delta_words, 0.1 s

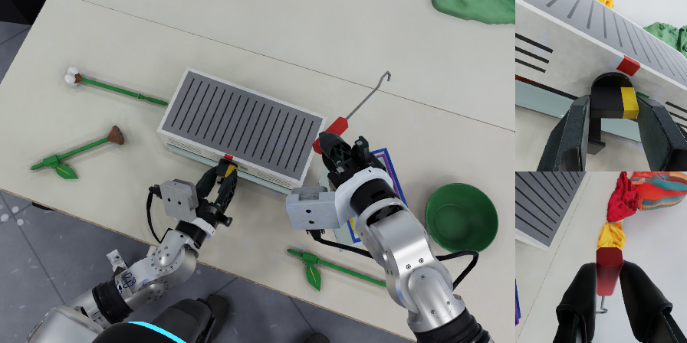R 88 590 198, -37 52 77, -24 -85 46, 17. L -55 765 205, 43 17 89, 83 -47 -31, 32. Camera 827, 0 96 26, 100 0 0

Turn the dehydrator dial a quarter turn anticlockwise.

R left 10 down 12 away 6 tipaway 3 ccw 8 tipright 9 close 6 L left 2 tipnear 5 ccw 1 tipright 11 close 7
